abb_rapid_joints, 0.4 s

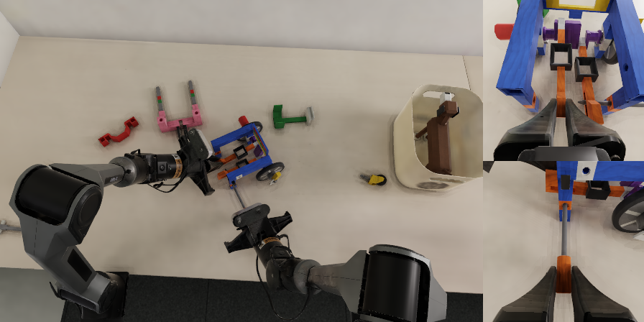R joints 78 104 -30 72 -35 -30, 186 -10 37, 63 32 -70, 48 -88 3, 14. L joints -21 107 -39 72 -32 -37, 318 79 51, 36 -63 -69, -86 -51 1, 8. Camera -3 0 878, 37 2 -93, 6 -100 0
T_ROB_R: MoveAbsJ [77.5,103.9,-30.3,71.5,-35.4,-29.9], vmax, fine, tool0;
T_ROB_R: g_MoveTo 13.5;
T_ROB_L: MoveAbsJ [-20.9,107.5,-38.9,71.6,-32.0,-36.7], vmax, fine, tool0;
T_ROB_L: g_MoveTo 8.5;

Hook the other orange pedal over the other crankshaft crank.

T_ROB_R: g_MoveTo 0.0;
T_ROB_L: MoveAbsJ [-22.0,106.8,-38.1,69.1,-30.8,-35.7], vmax, fine, tool0;
T_ROB_L: g_MoveTo 0.0;
